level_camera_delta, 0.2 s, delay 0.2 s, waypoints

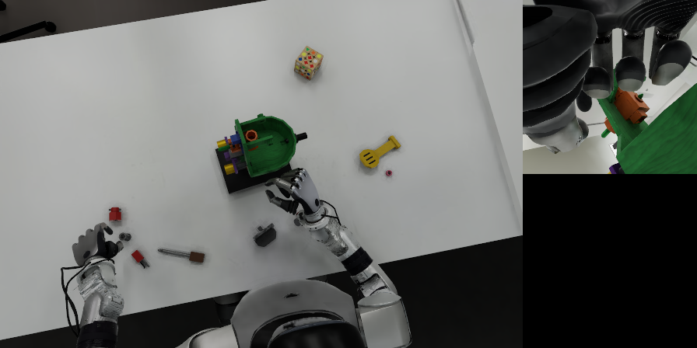R 13 707 143, -97 12 20, -3 80 -60, 15, tips -7 -84 130, -9 -112 131, 2 -77 89, 16 -82 84, 33 -86 75. L -344 804 43, 20 96 17, -68 1 73, 24, tips -5 78 133, -7 115 132, 3 80 84, 18 83 80, 32 84 73. Camera 864, 0 97 24, 100 0 0

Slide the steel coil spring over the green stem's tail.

R500500500501501500503t500499499i500501499r500500500 L504526503500500501505t500501500i500499500r500500500
